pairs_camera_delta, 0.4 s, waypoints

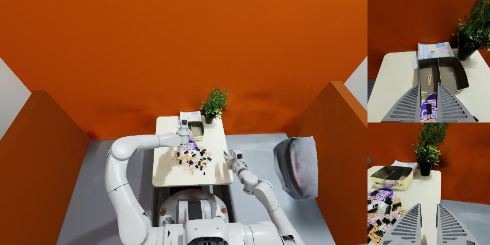R 291 194 1254, -13 -33 93, 99 -14 8, 35. L 10 62 1318, 5 -7 100, 100 4 -5, 35. Camera 1238, -1 -62 -79

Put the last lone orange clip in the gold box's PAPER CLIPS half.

done
